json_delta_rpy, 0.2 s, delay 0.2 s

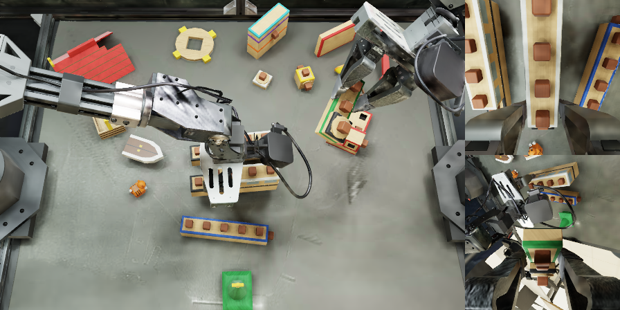R 37 -141 307, -35 59 -73, -28 -81 -52, 31. L 4 42 81, 1 2 -100, -100 -10 -1, 31. Camera -267 12 839, 38 0 -92, 1 -100 0

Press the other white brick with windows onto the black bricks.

{"right": {"grip": 0.00}, "left": {"position": {"x": 1.2, "y": -0.3, "z": -4.3}, "grip": 0.00}}
